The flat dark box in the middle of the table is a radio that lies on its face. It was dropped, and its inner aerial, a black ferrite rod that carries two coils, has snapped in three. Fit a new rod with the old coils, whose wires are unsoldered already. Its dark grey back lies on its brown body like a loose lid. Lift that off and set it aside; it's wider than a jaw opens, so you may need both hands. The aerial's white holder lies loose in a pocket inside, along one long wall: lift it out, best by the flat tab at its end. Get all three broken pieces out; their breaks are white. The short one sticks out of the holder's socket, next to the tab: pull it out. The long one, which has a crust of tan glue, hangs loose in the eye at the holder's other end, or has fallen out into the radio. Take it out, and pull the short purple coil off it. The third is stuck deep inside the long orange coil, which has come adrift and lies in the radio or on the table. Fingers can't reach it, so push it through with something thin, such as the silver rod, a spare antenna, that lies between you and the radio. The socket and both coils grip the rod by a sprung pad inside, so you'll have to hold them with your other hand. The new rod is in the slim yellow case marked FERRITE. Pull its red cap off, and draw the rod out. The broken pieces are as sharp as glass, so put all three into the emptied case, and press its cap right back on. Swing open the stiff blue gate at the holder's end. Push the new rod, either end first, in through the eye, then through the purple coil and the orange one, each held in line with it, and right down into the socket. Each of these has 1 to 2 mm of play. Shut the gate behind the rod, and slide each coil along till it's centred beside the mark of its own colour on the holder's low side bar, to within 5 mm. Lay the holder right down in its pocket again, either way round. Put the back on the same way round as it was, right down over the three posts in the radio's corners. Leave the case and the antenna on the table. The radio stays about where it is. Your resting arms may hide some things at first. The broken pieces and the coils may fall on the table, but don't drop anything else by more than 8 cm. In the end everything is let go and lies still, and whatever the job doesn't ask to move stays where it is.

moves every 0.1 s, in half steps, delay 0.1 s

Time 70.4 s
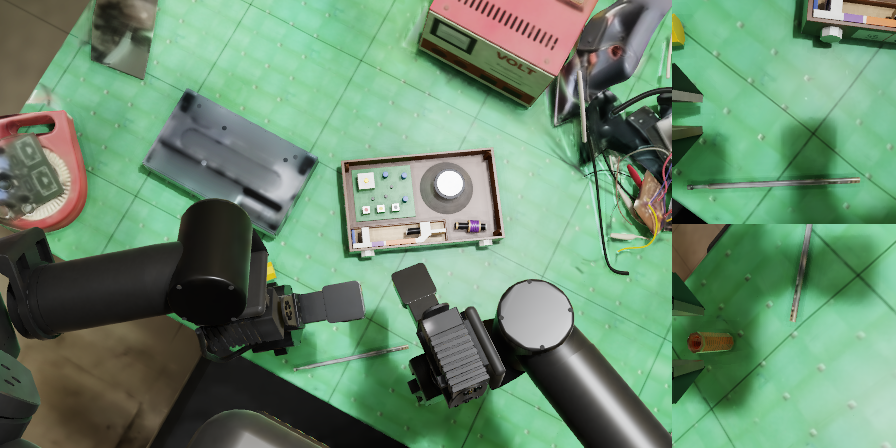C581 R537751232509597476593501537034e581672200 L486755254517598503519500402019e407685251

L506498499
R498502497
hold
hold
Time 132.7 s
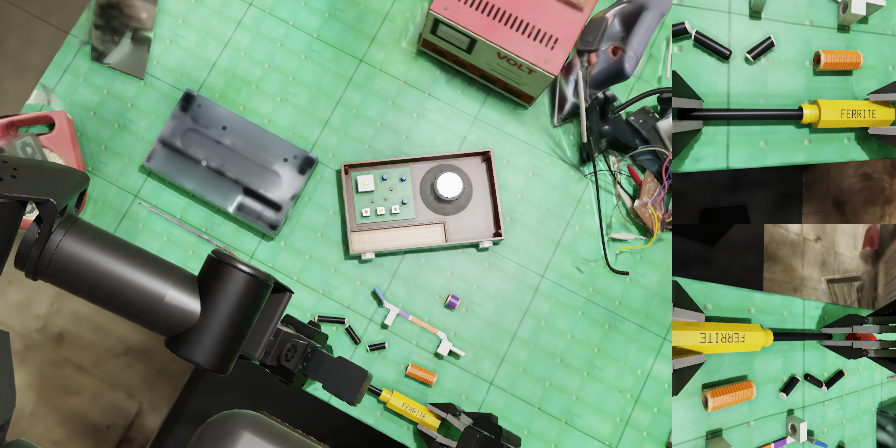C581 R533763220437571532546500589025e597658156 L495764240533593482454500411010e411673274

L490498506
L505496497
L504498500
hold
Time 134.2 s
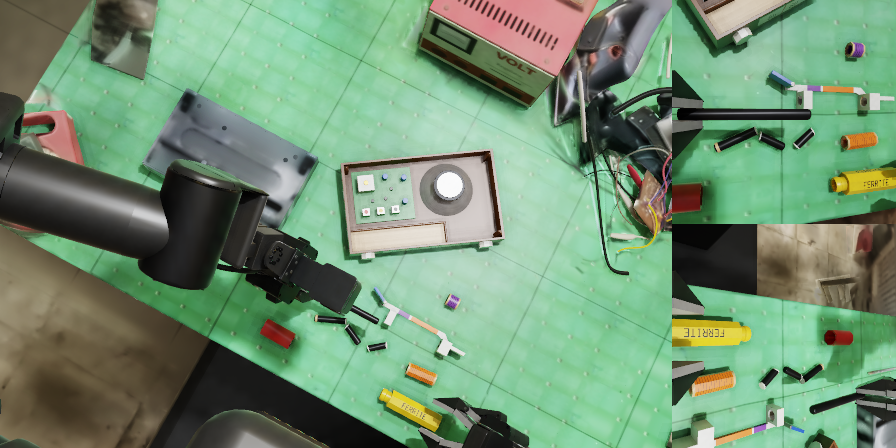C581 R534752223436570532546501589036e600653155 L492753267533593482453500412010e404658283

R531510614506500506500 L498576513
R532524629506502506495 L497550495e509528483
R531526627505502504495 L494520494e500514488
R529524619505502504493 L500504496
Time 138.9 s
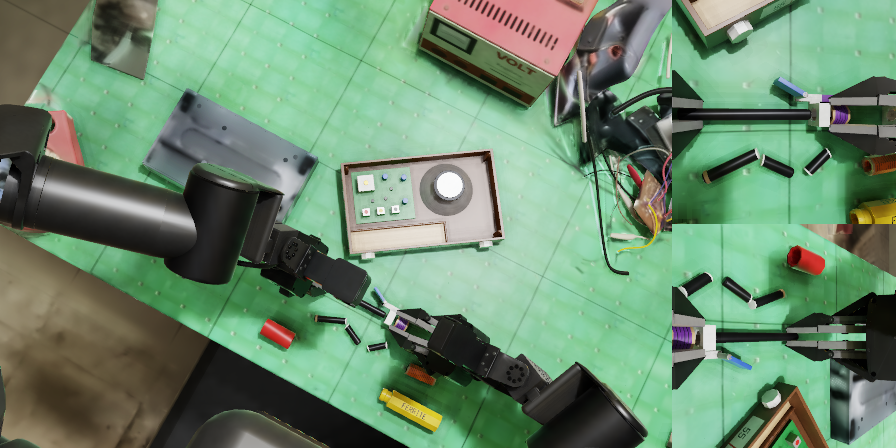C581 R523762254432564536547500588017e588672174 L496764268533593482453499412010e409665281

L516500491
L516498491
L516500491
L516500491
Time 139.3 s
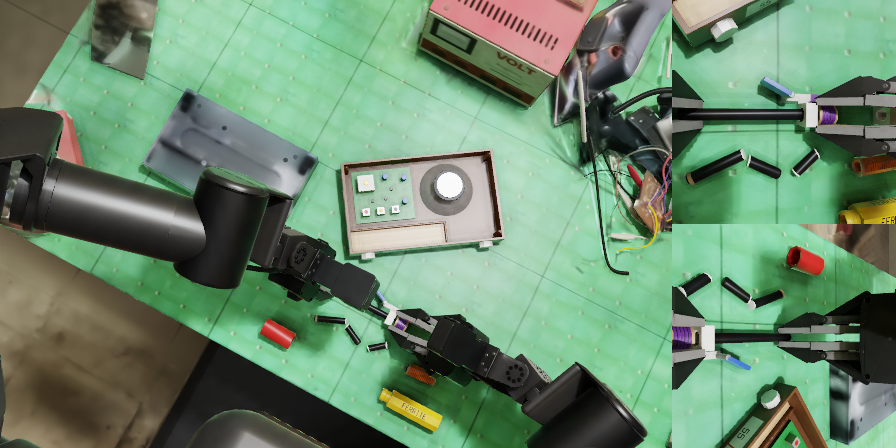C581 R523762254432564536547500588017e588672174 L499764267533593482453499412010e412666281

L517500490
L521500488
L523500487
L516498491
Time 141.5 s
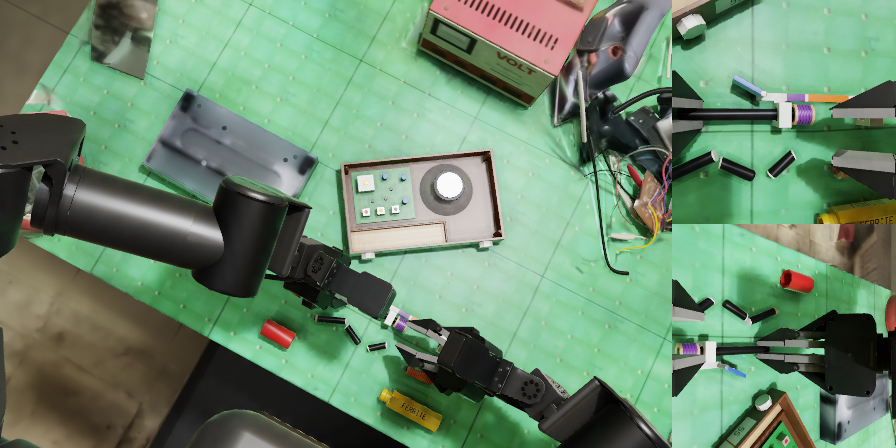C581 R526752247433566533544500590027e594665168 L504764264533592482453499412010e416668281

R528526436495492491500
R519530452495496496500
R507518475
R503508489
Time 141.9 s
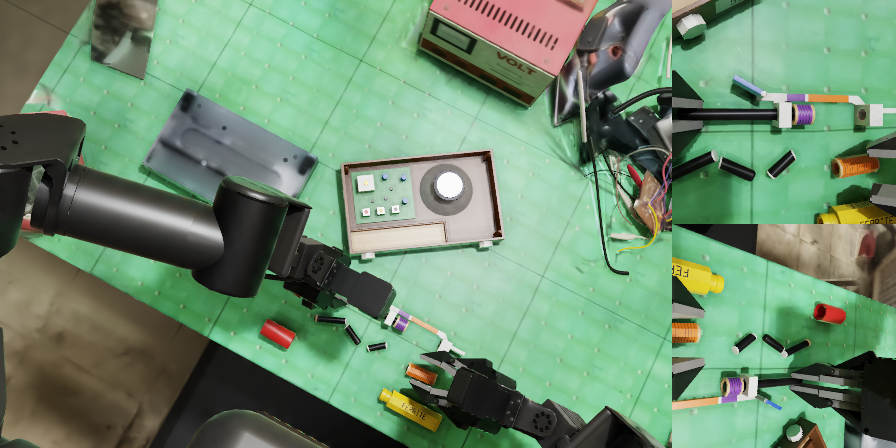C581 R531756237435570528540500592030e597661164 L504764264533592482453499412010e416668281

hold
hold
R493516500
R489532501
R488532502
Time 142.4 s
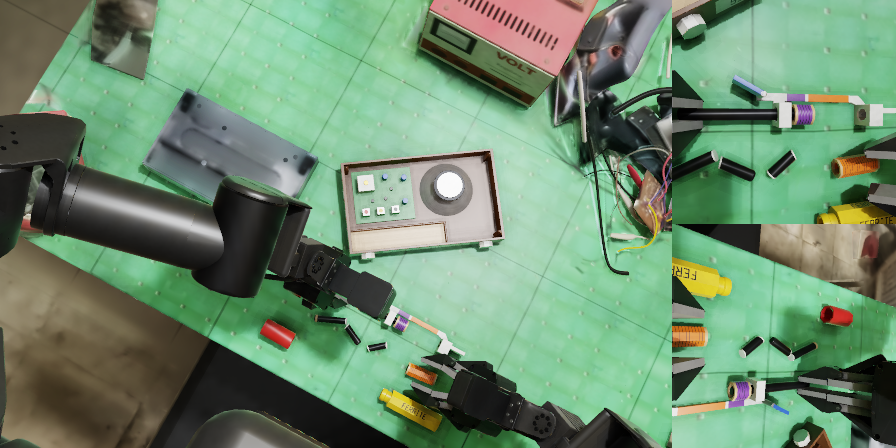C581 R531759236435571528539500592030e596662164 L504764264533592482453499412010e416668281

R490522503
R494510501
R496504500
R498502501501500502470
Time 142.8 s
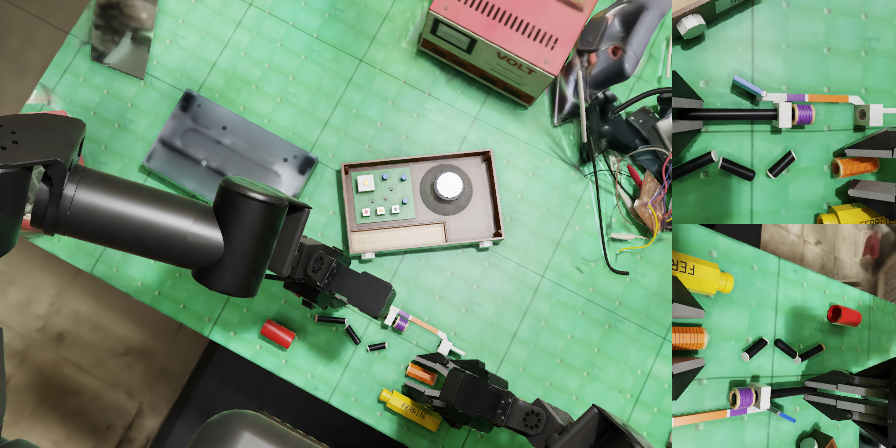C581 R529763236435571527539501592030e594665166 L504764264533592482453499412010e416668281

R498500501501500502470
R498500501500500500482
R498500501500500500484
R498500501500500500484
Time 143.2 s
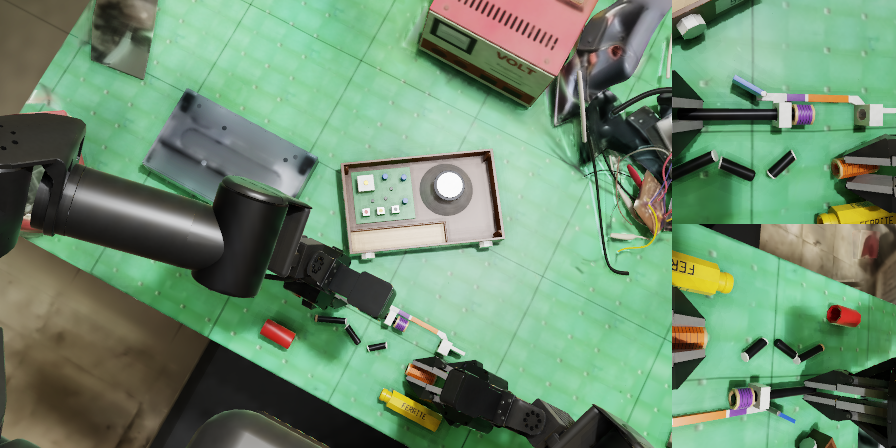C581 R529763236434570528539500592017e594665165 L504764264533592482453499412010e416668281

R498500501500500500484
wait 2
R500476500 L500500500503500501491
R500450500
R504434511
R505432518
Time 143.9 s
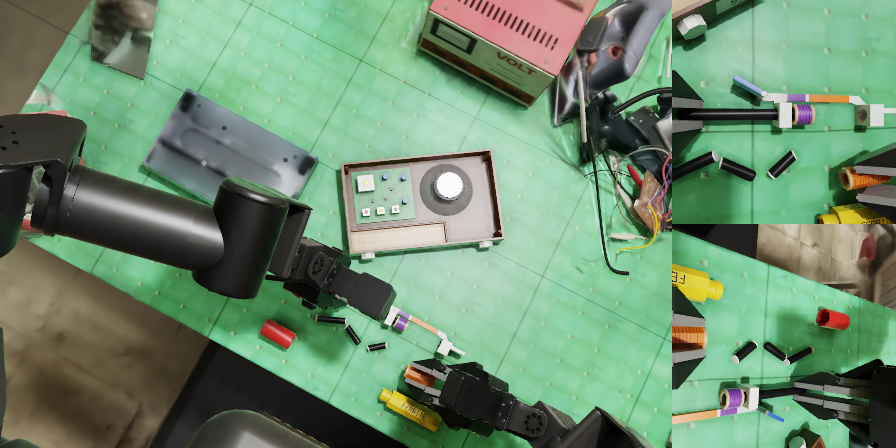C581 R528757236434570527539501592017e596662164 L504764264533593482453500412010e416668281

R507430553502508499490
R511426584502514499490
R508460574504510500490
R504500548504506500490
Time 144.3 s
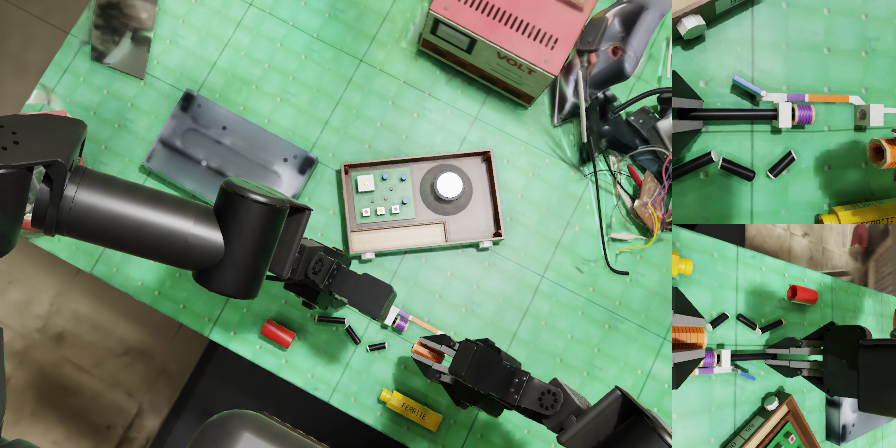C581 R530744246436571531545501590017e598659165 L504764264533593482453500412010e416668281

R502544520
R500564507
R498574497
R498572497
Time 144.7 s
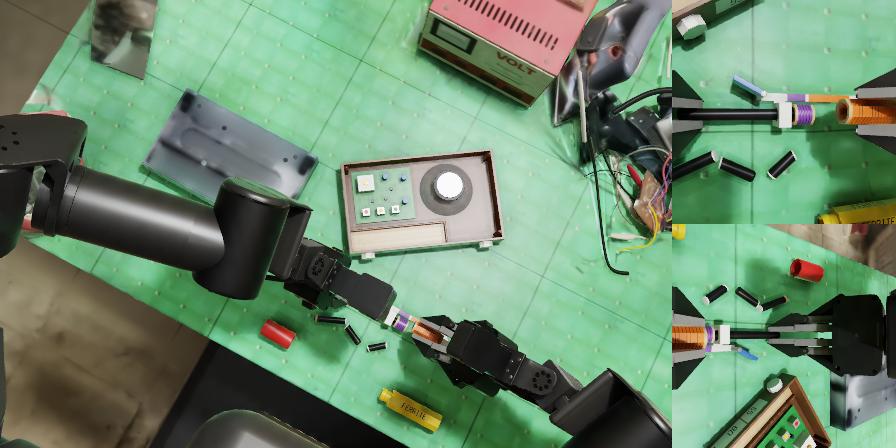C581 R530753251437570533546500589017e595663169 L504764264533593483453500412010e416668281

R499550498e474532503
R498528497e483520498
R497508499
hold
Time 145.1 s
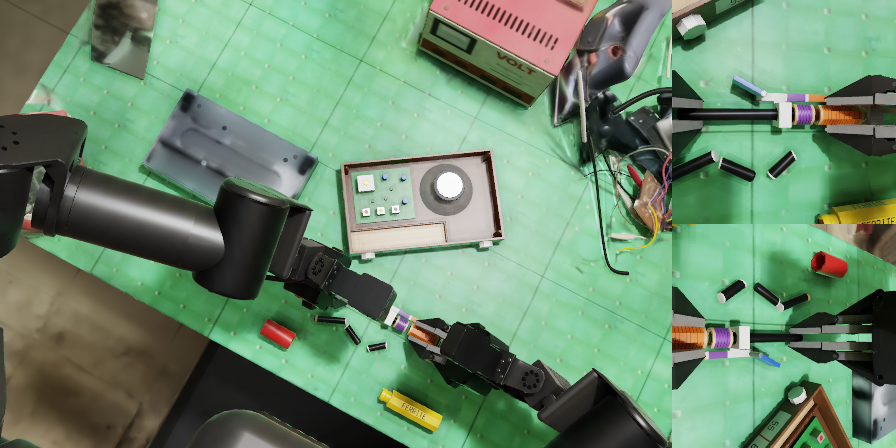C581 R530762250437570533547500589017e591669171 L504764264533593483453500412010e416668281

hold
hold
L503500498
L506500494501498502491
L510500494
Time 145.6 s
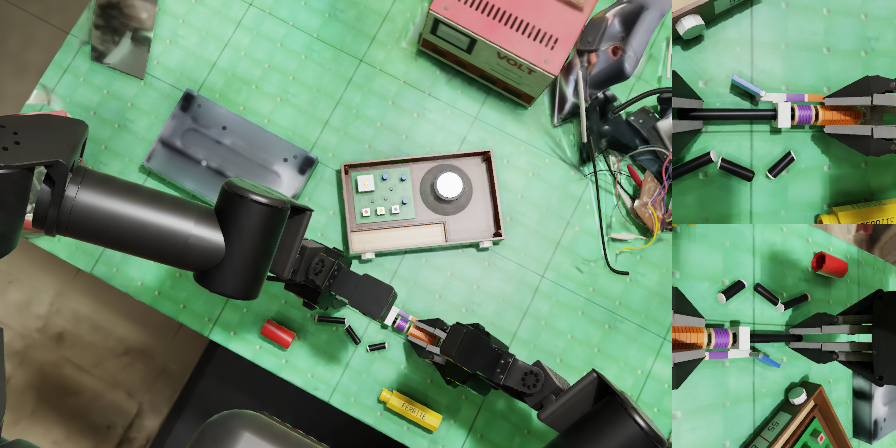C581 R530762250437570533546500589017e591669171 L504764264533593483453500412010e416668281

L512500493
L516500491
L519500489
L523500487
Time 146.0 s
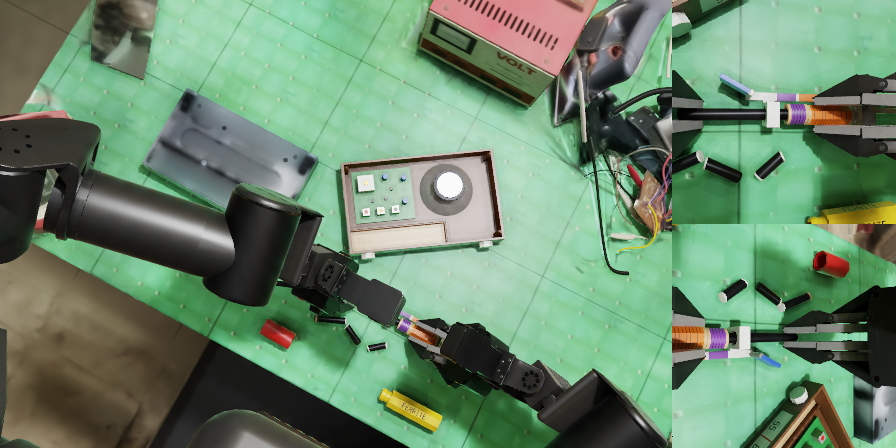C581 R530762250437571533547500588017e591669171 L507764263532593484454500411010e419670280

L524500486
L524500486
L523500487
L514500492
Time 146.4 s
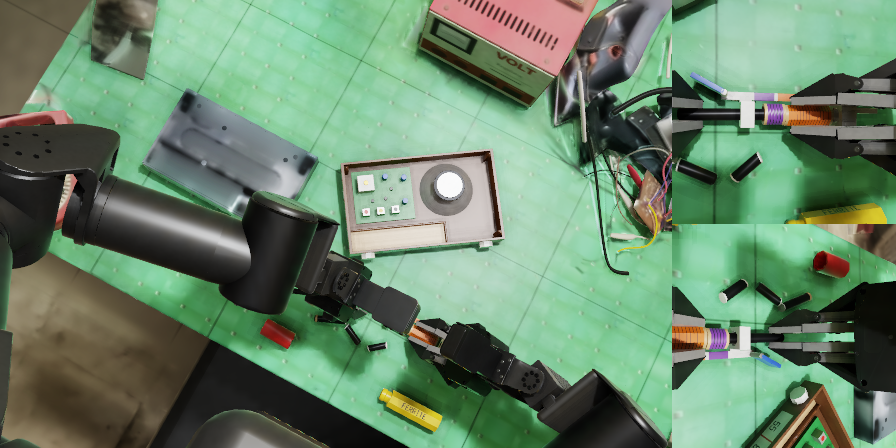C581 R530762250437571533547500589017e591669171 L511764260532593484454501411010e423671279

L505502497
hold
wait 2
R501500502 L500502500498500501514
L500500500498500501508
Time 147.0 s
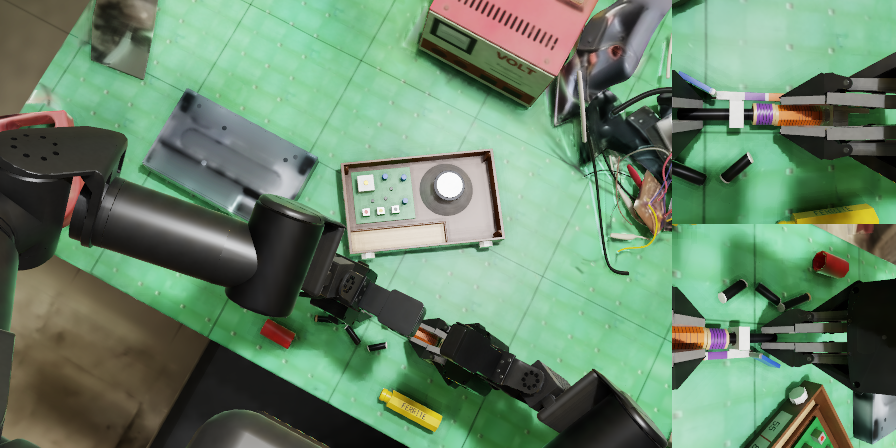C581 R530762250437570533547500589018e591669171 L512764260532593483454500411010e424672279

L500500500500500500506
R504504500
R503502501 L488498507
L476498514
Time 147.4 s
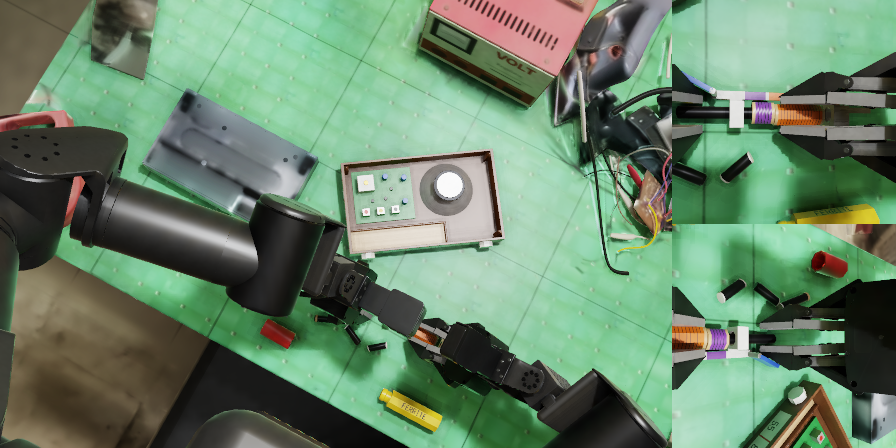C581 R530762250437570533547500589018e591669171 L512764259532593483454500411017e424672279

L470500512
L472502507499500498500
L484502500499502498483
L487504501501500502483
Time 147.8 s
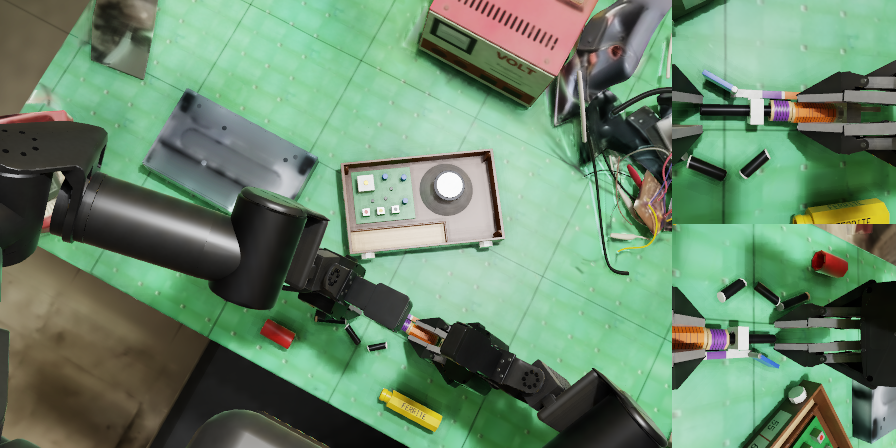C581 R530762251437570533547500589018e591669171 L508764261534593483454500411013e420670280

L496502498500500500491
hold
hold
L497502502
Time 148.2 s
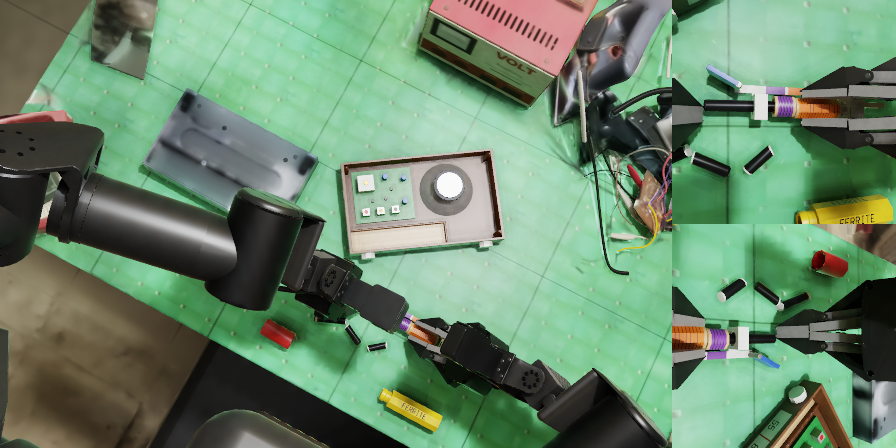C581 R530762251437570533547500588018e591669171 L508764261534592482453500412000e419670280

L502502499
L509500495
L516500491
L520498491
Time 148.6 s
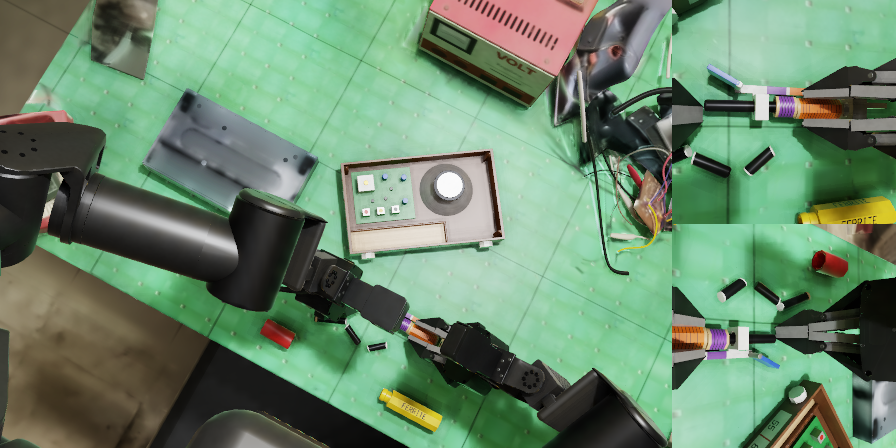C581 R530762251437570533547500588018e591669171 L508764261533593483454500411000e420670280

L523498487
L524498486
L523498487
L523498487
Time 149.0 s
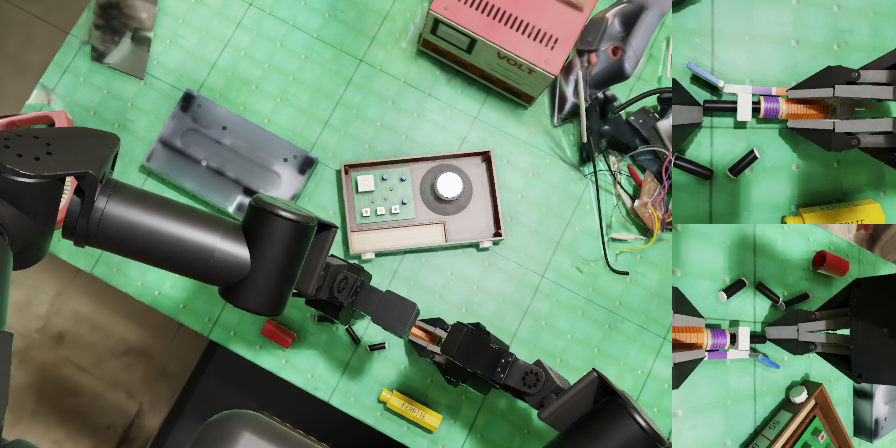C581 R530762251437571533547500588018e591669171 L511765259533593483454500411000e423672279

L521496488
L519496489
L517498490
L519498489
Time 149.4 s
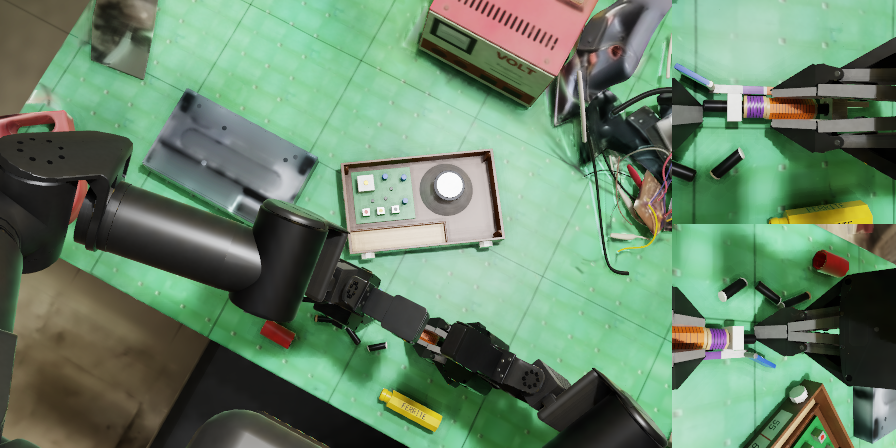C581 R530762251437570533547500588018e591669171 L514765258533593483454500411000e425673278

L519498489
L519496489
L516496491
L510496494
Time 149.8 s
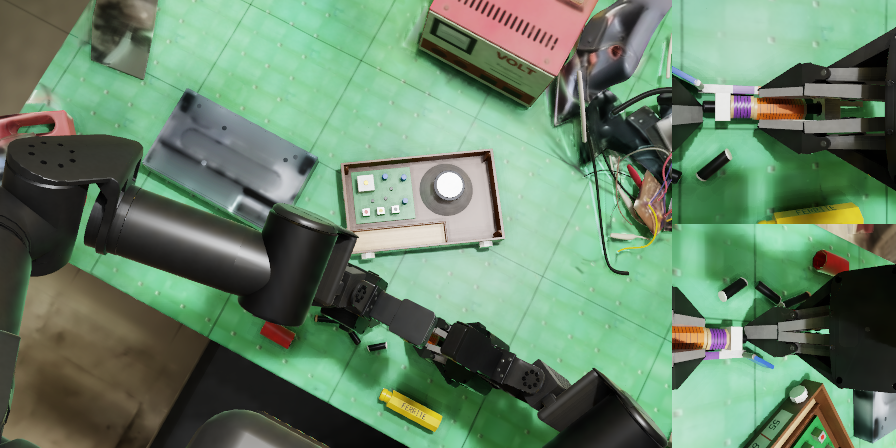C581 R530762251437571533547500588018e591669171 L516765257533593483454500411000e427674278

L509496495
L509496495
L509496495
L508496493
L506496494
L507496496
L507496496
L506496494
L504496495
L505496497
L505496497
L504496495
L504496495
L505496497
L505496497
L494488501
L482482508
R500500500501500502514 L492462526498500497500
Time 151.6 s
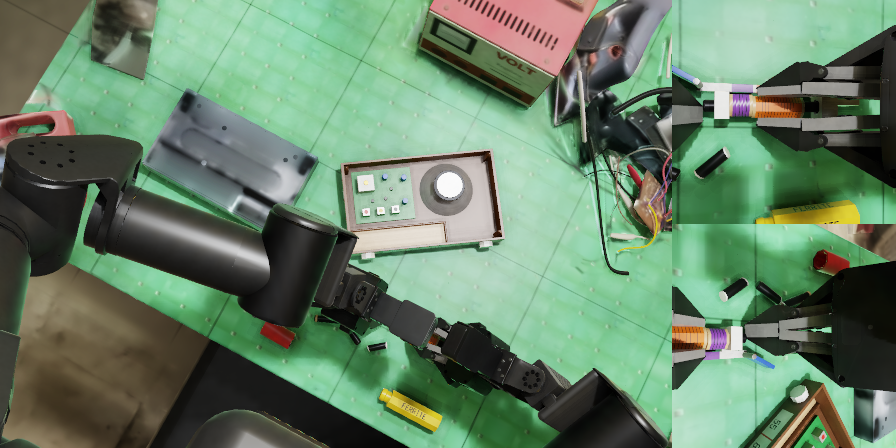C581 R530762251437570533547500589018e591669171 L516763256533593482453500411000e427673278

R502502499500500500509 L502450543497500495500
R507506496497500499507 L516470569495500487500
R505504497 L523498584491498480500
R523484492 L504512567496496489500
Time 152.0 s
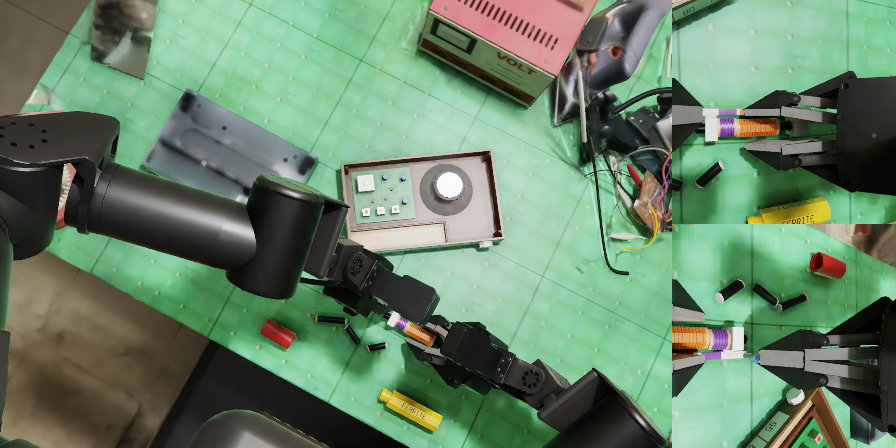C581 R530762251436570533546501589026e592668170 L520756262542588476452499412000e423669281

R537462484 L489510534
R570452474501500497491 L491504508
R589450465501500497491 L491504508
R575482471501502497492 L491506508
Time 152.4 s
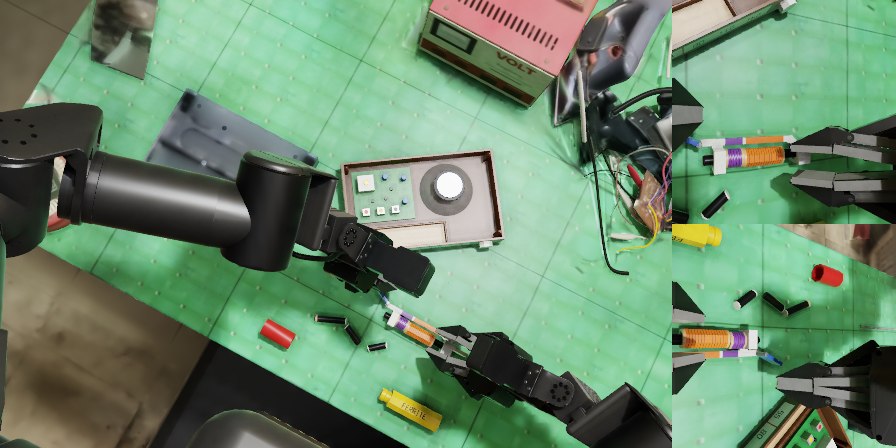C581 R539754246436570532546501589021e596663166 L520757268545586476453500412000e421668282

R547512482 L492504507
R519516489 L495502503
R508508493 L497502502
hold
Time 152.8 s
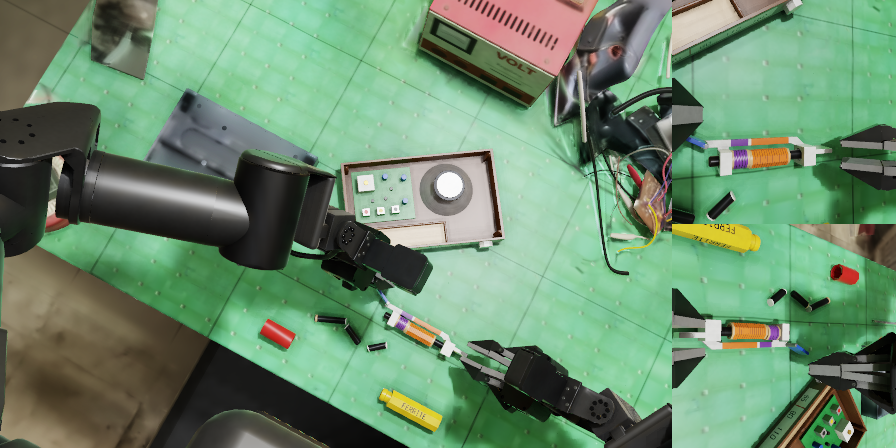C581 R547754243437570533547500588016e598659163 L520757269545586476453500412000e421668282

hold
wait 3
R490516503
R483530507
R483530507
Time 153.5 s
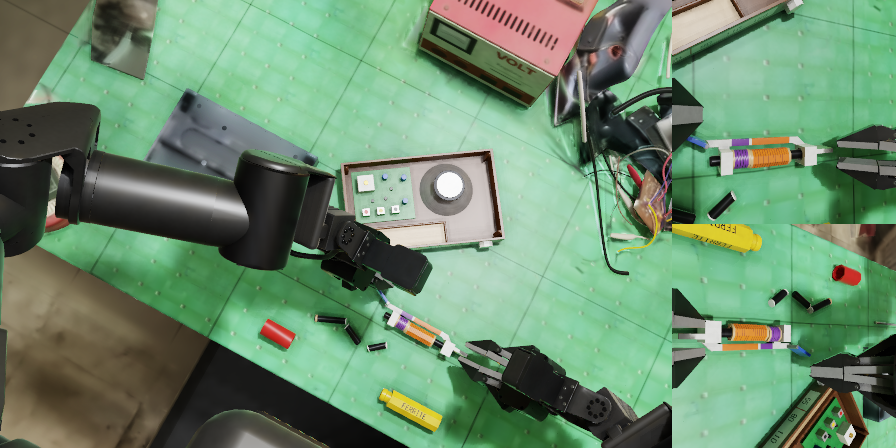C581 R546756243437570533546500589016e597660163 L519757269545586476453500412000e421668282

R491522505
R497512502
R498504501
R500500500500502500485
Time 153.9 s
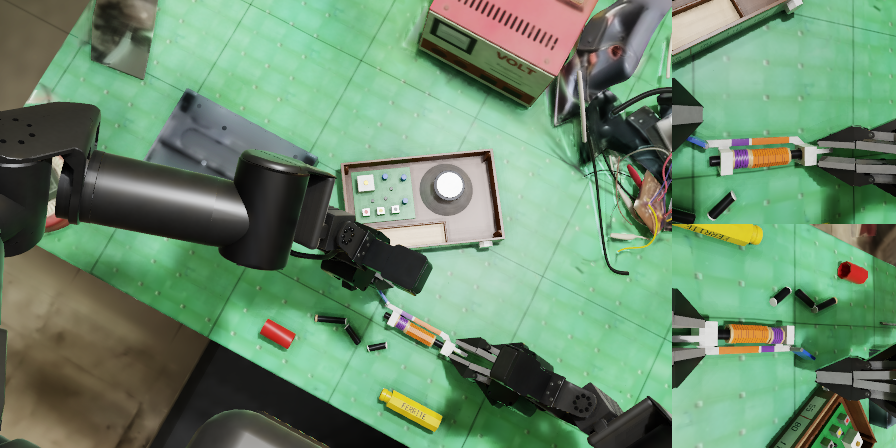C581 R544760244437570533546500589016e595663165 L519757269545586476453500412000e421668282

R501500502500502500485
R501500502500502500493
hold
hold
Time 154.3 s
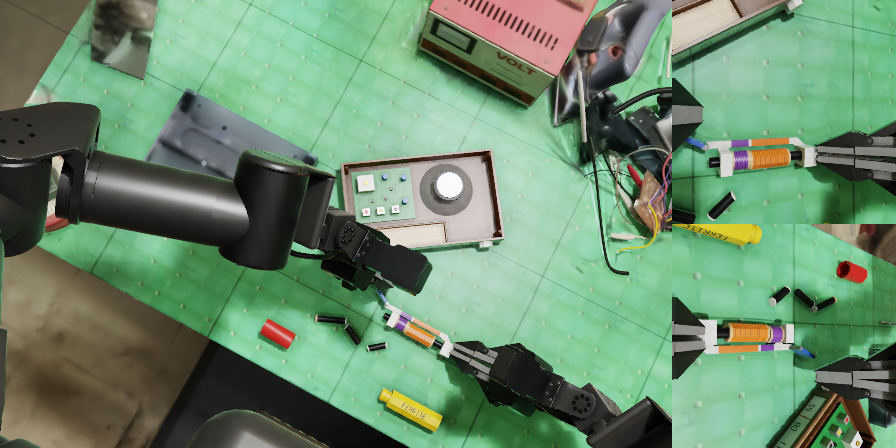C581 R544760244437570533547500588005e595663165 L519757269545586476453500412000e421668282

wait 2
L496506505
L491512508501502502500
L490526506
L495534503
L494530490
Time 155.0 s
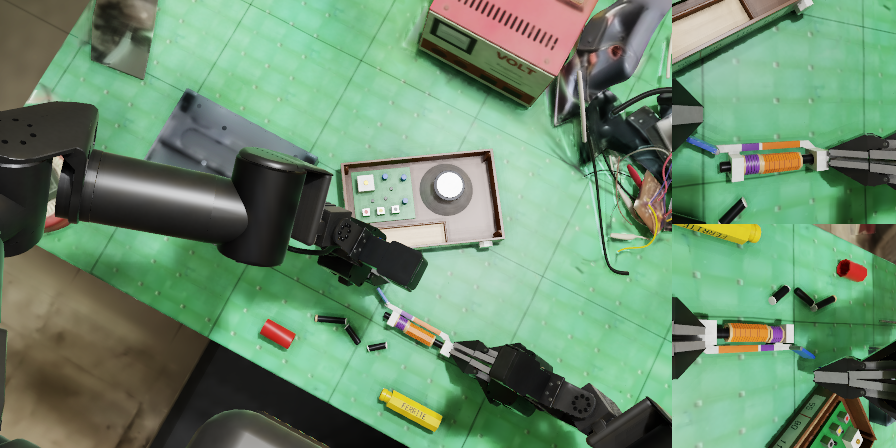C581 R544760244437570534547500588005e595663165 L518760271544587477453501412000e421668282

L490522478
L487510473
L482506473
L481504474
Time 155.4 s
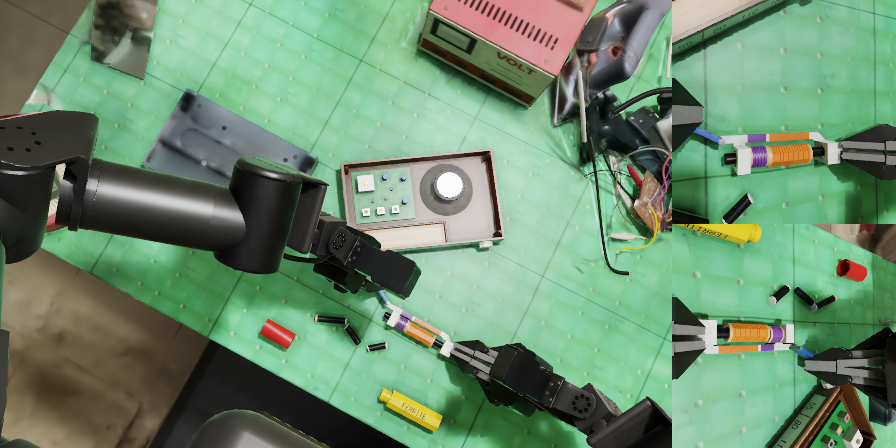C581 R544760244437570534547500588005e595663165 L516764268544587477453501412000e420670280

L477504472
L479502468
L482502469
L488504468
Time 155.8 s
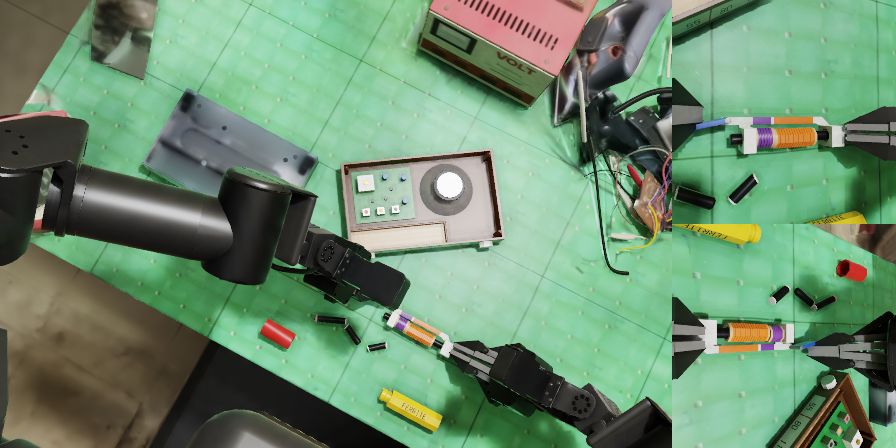C581 R544760244437570534547500588005e595663165 L513764265544587478453501412000e417670280

L492504466
L499502466
L504500468
L512500472
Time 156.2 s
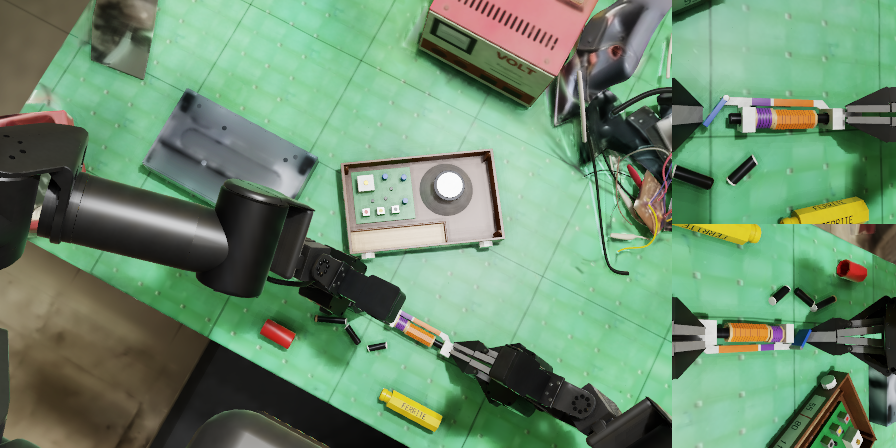C581 R544760244437570534547500588005e595663165 L512764261544587478453501412000e417670279

L516498475
L514498480
L513498486
L509498488
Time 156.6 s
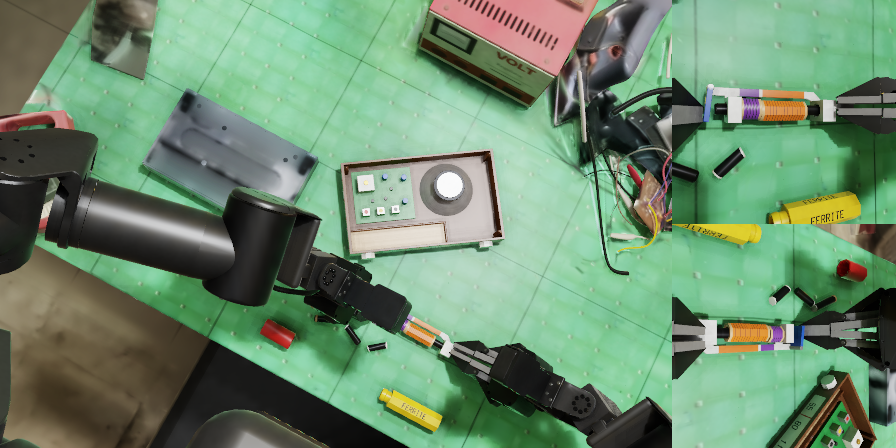C581 R544760244437570534547500588005e595663165 L514764258543587477453500412000e418672278

L506498490
L497490499497500499514
L490480506497500499507
L496460509499500498526
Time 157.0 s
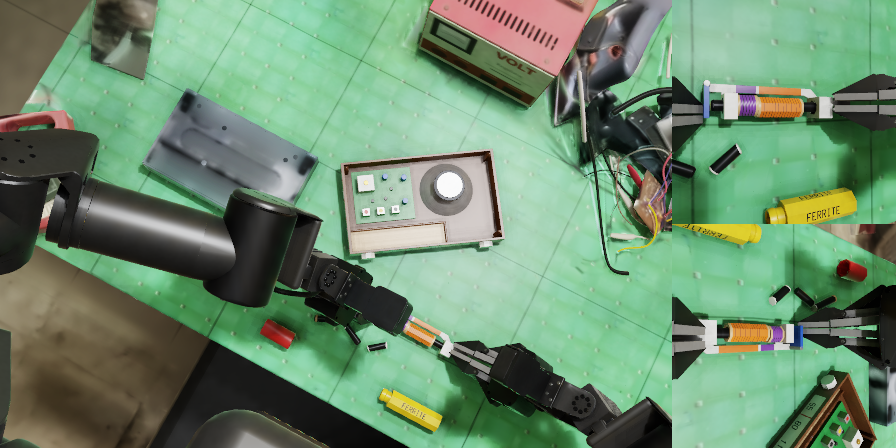C581 R544760244437570534547500588005e595663165 L513763257543587476452500412005e418671278

L507444508500500500521
L511460503502500499516
L509484504501500497505e497504495
Le496506493
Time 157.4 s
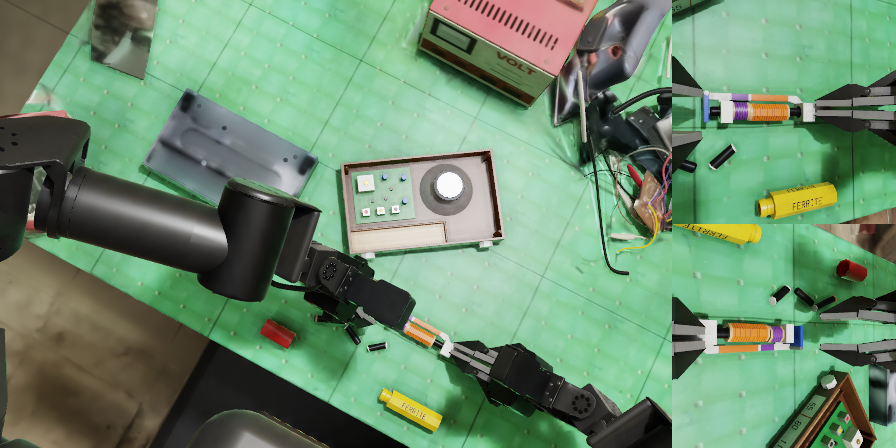C581 R544760244437570534547500588005e595663165 L514756259544587476452500412027e416669280

L498502497
hold
hold
L530500480503500505500
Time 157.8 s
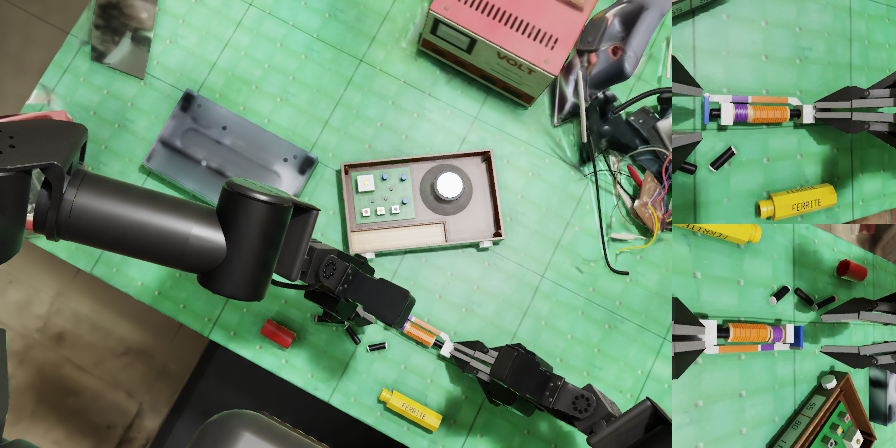C581 R544760244437570534547500588005e595663165 L514756259544587476452500412027e417670279

L562500467505500509500
L584492454504502507500
L579494462505500509500
L561512470
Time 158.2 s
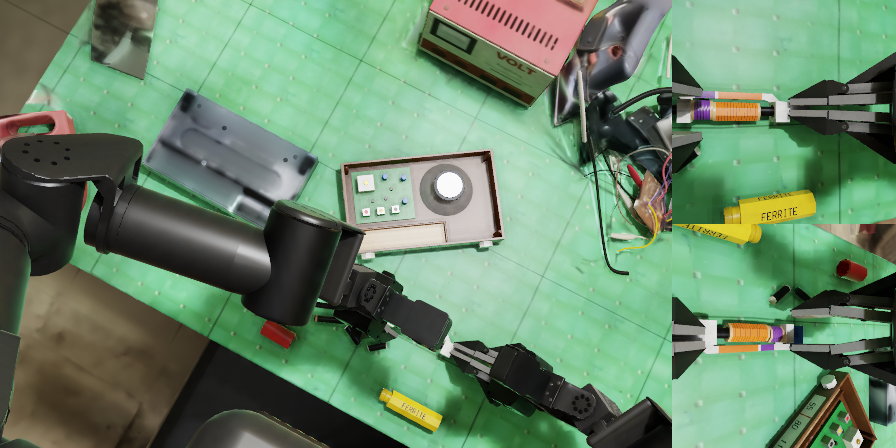C581 R544760244437570534547500588005e595663165 L524757253537590479453499412027e429674278

L545528479
L520538491
L510532490
L503516494
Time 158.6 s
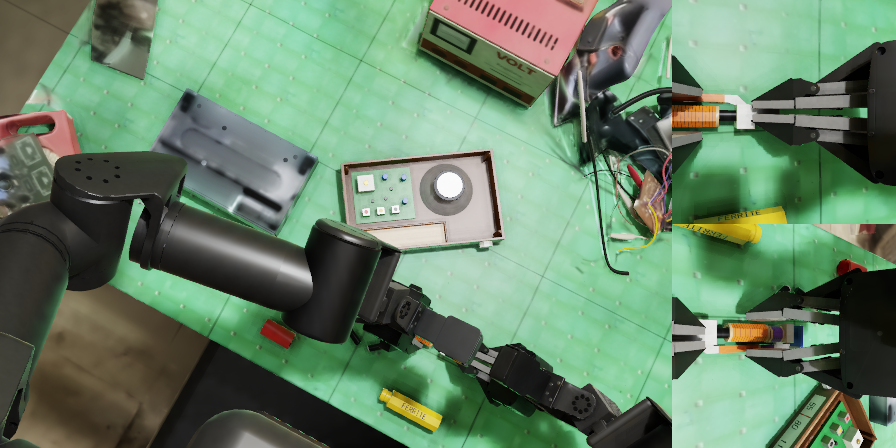C581 R544760244437570534547500588005e595663165 L531762250537591480453500412027e438677274

L501504495
L502498496499502498473
L502498496499502498473
L502500499500500500483
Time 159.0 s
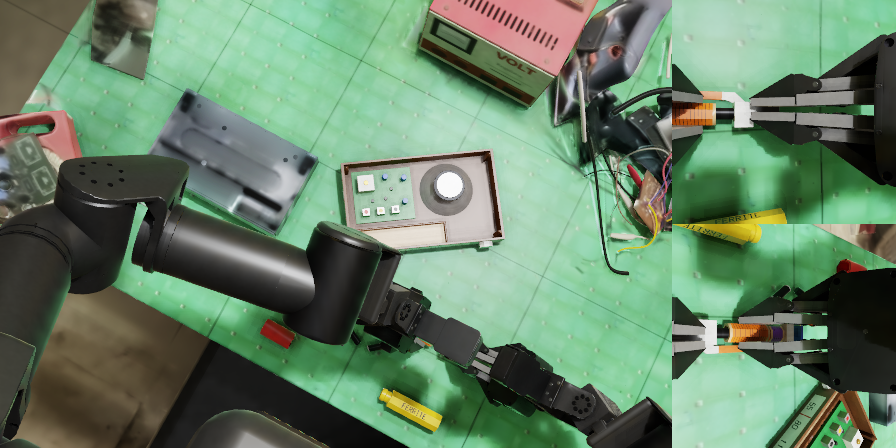C581 R544760244437570534547500588005e595663165 L531763249537591480453500412017e438678274

L502500499500500500483
L500500500500500500483
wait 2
L503500498
L505500497
L509500495
L509500495
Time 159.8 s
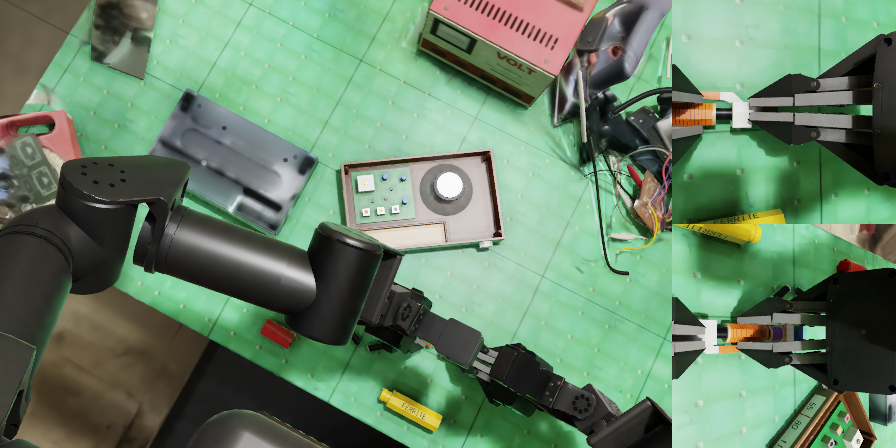C581 R544760244437570534547500588005e595663165 L532763249537591480453500412017e439678273

L505500497
hold
L501500497500500500514
L501500497500500500512
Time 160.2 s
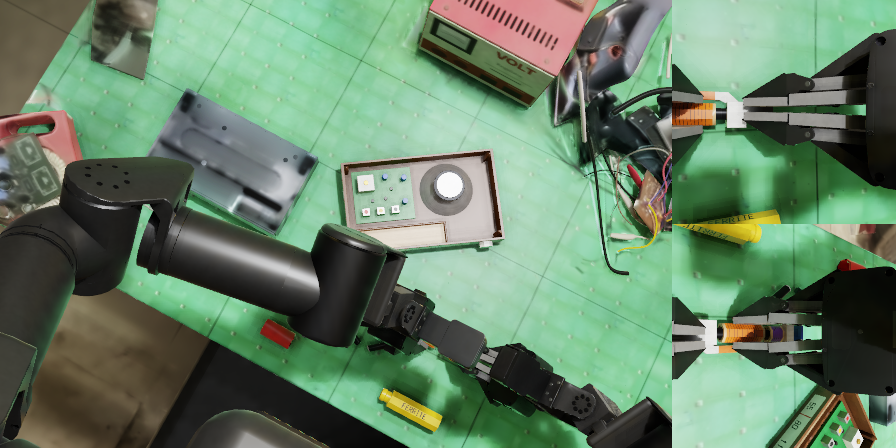C581 R544760244437570534547500588005e595663165 L533763249537591480453500412018e440678273

L502500499500500500510
hold
hold
hold
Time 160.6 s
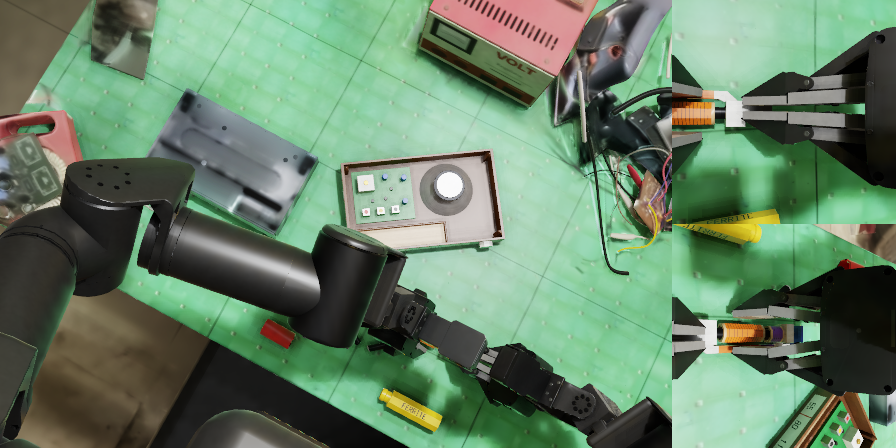C581 R544760244437570534547500588005e595663165 L533763248537591480453499412028e440678273

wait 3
L497478502
L495458503
L481454515
L466462524
L447474533
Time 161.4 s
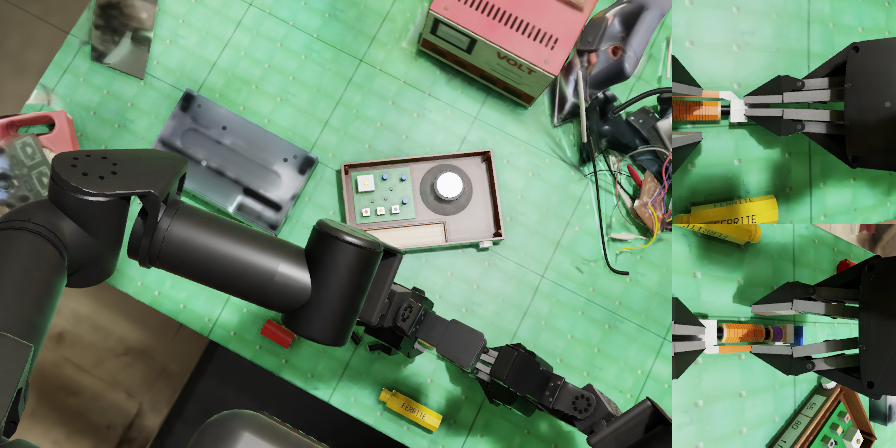C581 R544760244437570534547500588005e595663165 L530756249537591479452499412028e436676276

L441482534
L463492524
L487498510
hold
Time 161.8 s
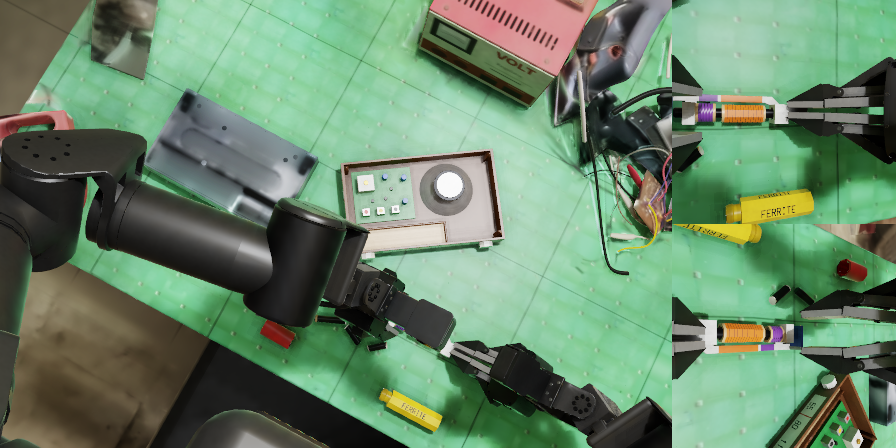C581 R544760244437570534547500588005e595663165 L522754255537591480453500412028e427672279

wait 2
R499500498500500500514 L464494509
R499500498500500500512 L428490518
R505500497494500490510 L403498519501478511500
R509500495488500479500 L398502510503456517500
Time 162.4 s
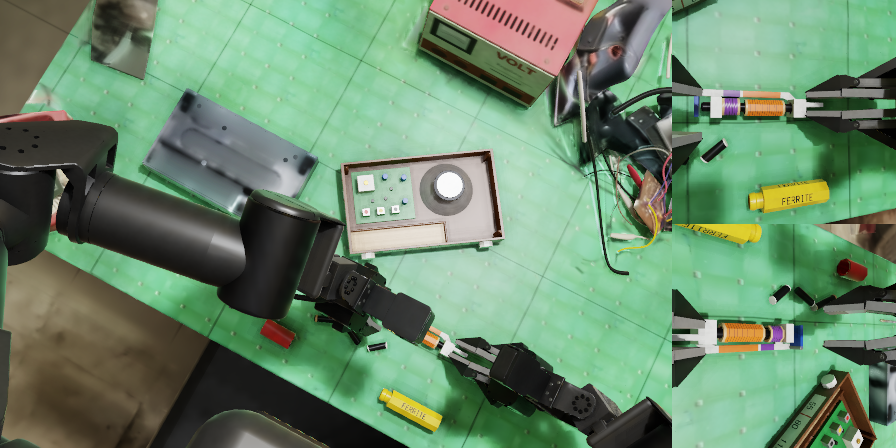C581 R545761244439572533548500588015e596663165 L513752257537591482455500410028e420671279

R504496500488500475500 L401504492502444520500
R503496501486500471500 L400508486502440524500
R500498500485498469500 L410510480499442522491
R496496505486498471500 L420510477497446518491
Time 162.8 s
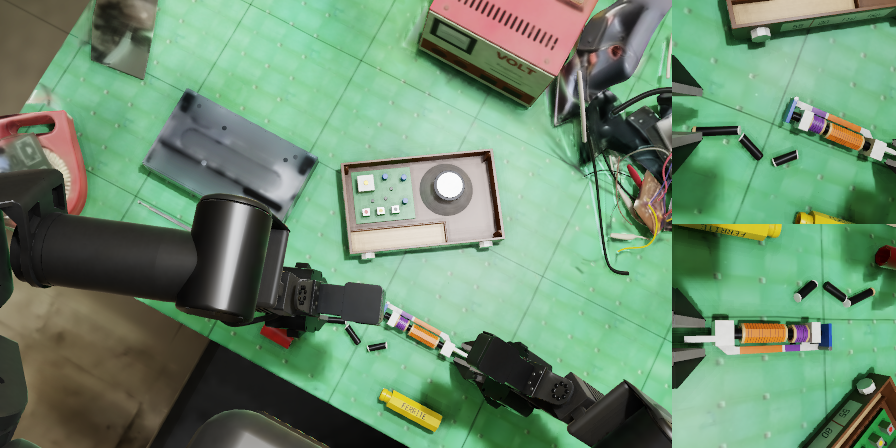C581 R547762242455586524549501587016e597661167 L493752259526596499493501400027e408677266

R490498506492498482500 L453508478496468509494
R490498506496498489500 L485506490497490502500
R497500502497498495500 L498502497e498494513
R493498504 Le499494514
